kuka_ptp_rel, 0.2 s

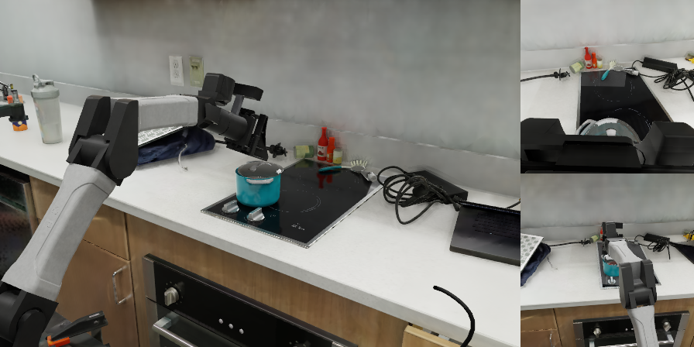R joints 25 137 129 -20 17 9, 613 234 118, 89 9 -44, 10 -100 0, 45. Camera -28 -617 469, 57 74 -35, 80 -61 0

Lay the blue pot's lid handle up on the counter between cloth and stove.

PTP_REL {A1 0.08, A2 0.13, A3 0.02, A4 0.21, A5 0.16, A6 -0.02}
GRIP(44.9)
